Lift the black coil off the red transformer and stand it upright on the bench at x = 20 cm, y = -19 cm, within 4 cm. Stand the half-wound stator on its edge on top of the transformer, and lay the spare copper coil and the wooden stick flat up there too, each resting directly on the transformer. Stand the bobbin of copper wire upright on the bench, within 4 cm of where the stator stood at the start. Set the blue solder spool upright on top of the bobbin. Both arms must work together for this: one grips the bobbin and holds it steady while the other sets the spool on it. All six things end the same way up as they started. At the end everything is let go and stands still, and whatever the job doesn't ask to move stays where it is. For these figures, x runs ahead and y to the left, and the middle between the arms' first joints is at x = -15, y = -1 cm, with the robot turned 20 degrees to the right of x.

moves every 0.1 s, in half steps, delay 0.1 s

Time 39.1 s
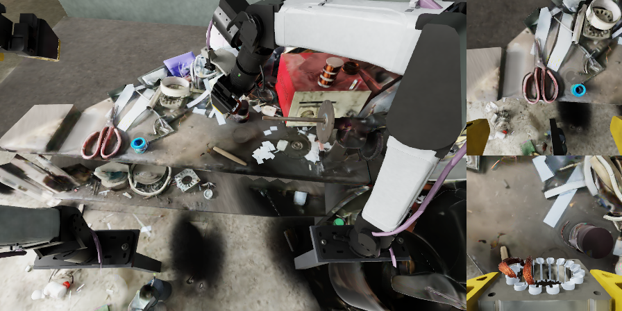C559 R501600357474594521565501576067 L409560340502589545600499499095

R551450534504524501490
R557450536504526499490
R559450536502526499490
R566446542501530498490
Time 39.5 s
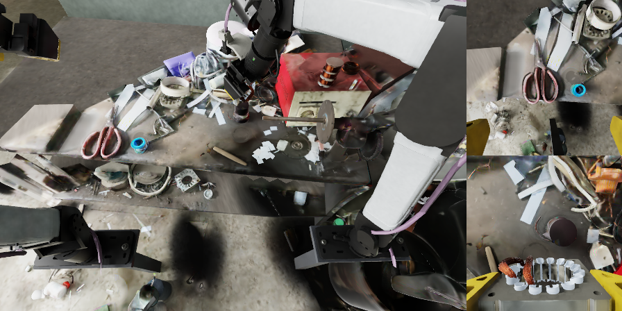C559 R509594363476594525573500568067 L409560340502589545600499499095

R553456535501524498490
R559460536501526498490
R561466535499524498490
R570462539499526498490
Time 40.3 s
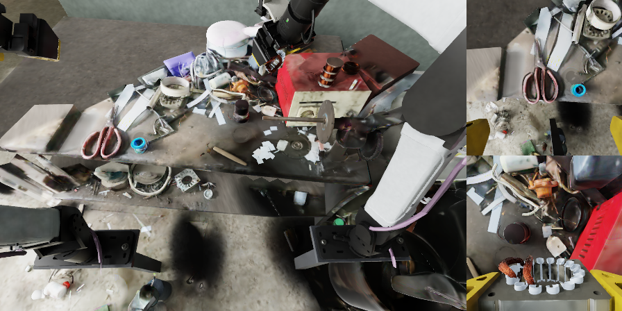C559 R527580374480592534586500551067 L409560340502589545600499499095

R577496553495532497490
R583506555493534496490
R581512554493534496490
R554516539493526496490
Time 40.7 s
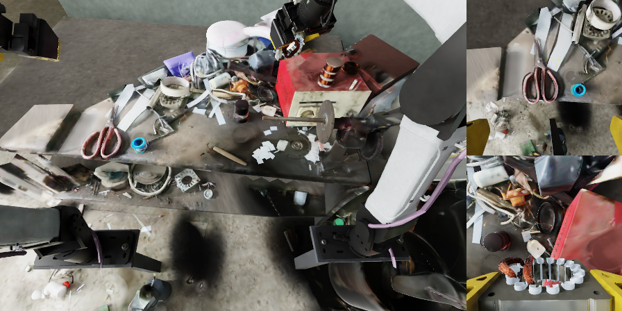C559 R539576382484591538593500538067 L409560340502589545600499499095

R556522539493528496490
R563526543493532496490
R569530551495534497490
R580540556495536497490
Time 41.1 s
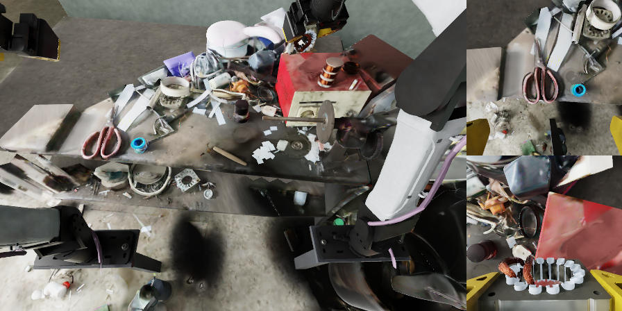C559 R548576388488591539596501526067 L409560340502589545600499499095

R582548557495536497490
R578548558497534497490
R554538547499526498490
R544538545499524498490
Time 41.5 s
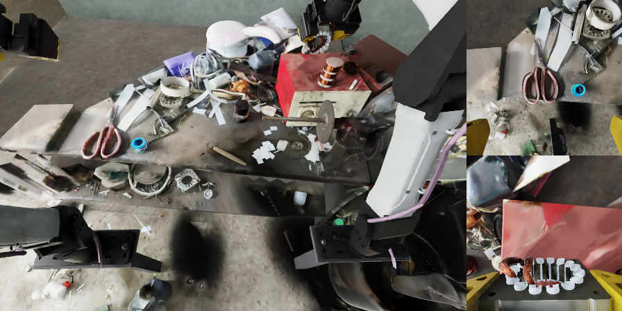C559 R560582393495593537599501511067 L409560340502589545600499499095

R538536543497522497490
R540540544497522497490
R534540538495518497490
R531544525491516496490
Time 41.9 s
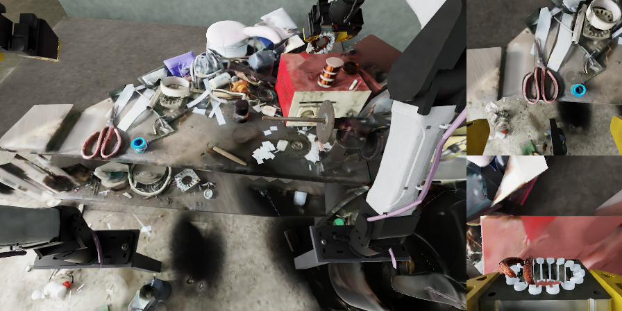C559 R564585398497593537600501505067 L409560340502589545600499499095

R524542521491512496490
R517540515489510495490
R516542510488510497490
R516542510486510496490
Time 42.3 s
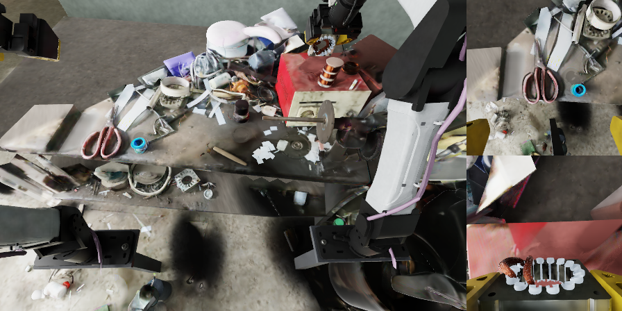C559 R565588400498593535600501502067 L409560340502589545600499499095

R518542509486508496490
R518542509487508495490
R517540505487508495490
R514534502489508495528
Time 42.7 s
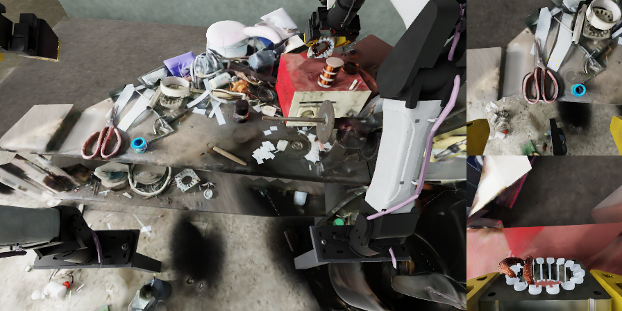C559 R566591401498594533600501501067 L409560340502589545600499499095

R514528502491506496528
R514526502493506496525
R513532497489506495500
R514534495489506495500
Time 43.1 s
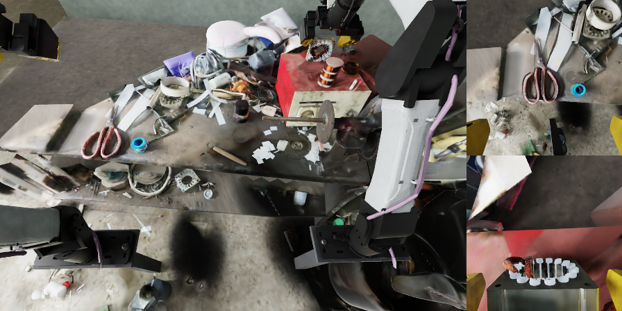C559 R566590402499594534600501501094 L409560340502589545600499499095

R512534495488506497500
R510536494488506497500
R506530493488504497500
R502518494492502498500
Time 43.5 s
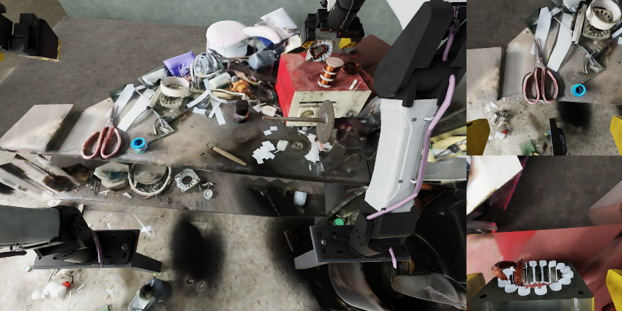C559 R568594402501595530600499498094 L409560340502589545600499499095

R499504496
R498494499
R498492499
R498492501
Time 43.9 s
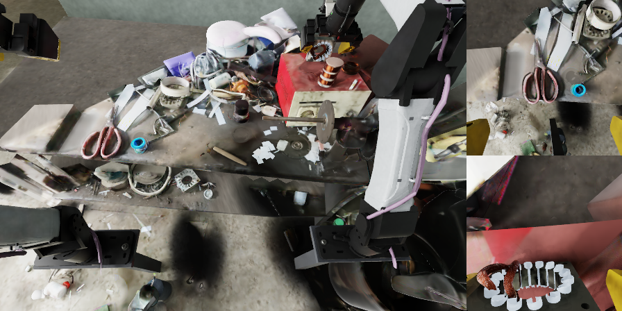C559 R568595401502596528600499498094 L409560340502589545600499499095

R498494499
R498494499
R498496499
R498496499
R498496499
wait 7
R501482496504500501500
R502466494508500502500
R503436488516500502500
R500408485522498502500
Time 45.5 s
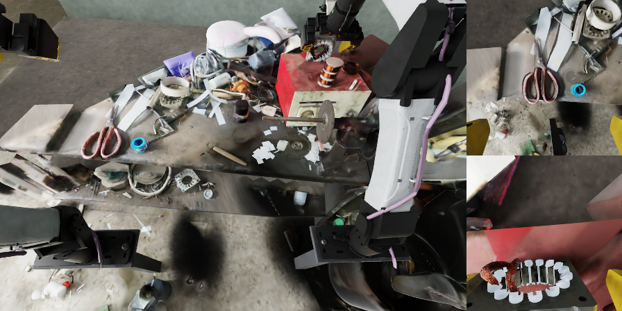C559 R568592400502595530600499498094 L409560340502589545600499499095

R492398481526498503500
R486400482529496501500
R469438477520490501500
R455474476513486499500
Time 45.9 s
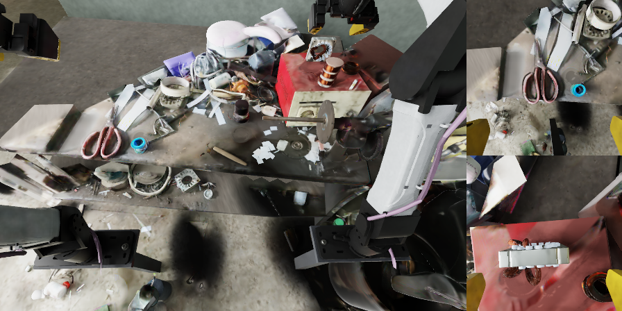C559 R568576396501590543600500498094 L409560340502589545600499499095

R432502474505480497491
R421514471499476496491
R419510470498474493495
R443502479502480494500
